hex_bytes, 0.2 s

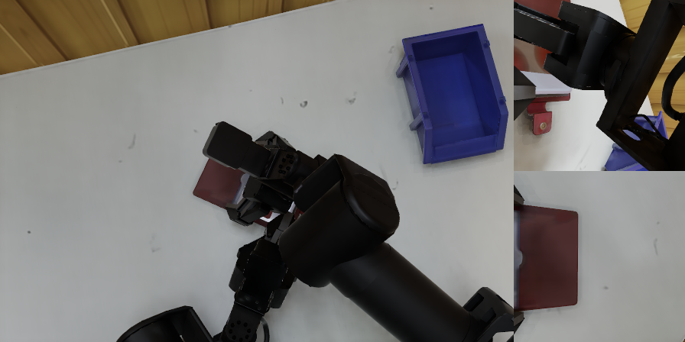R -17 942 168, -43 88 18, 40 0 92, 95. L 40 923 96, 33 53 78, 92 0 -39, 0. Camera 954, 0 98 19, 100 0 0

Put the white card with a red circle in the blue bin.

7FA8027F97F88008064AA7FC8017FD800800800FFF
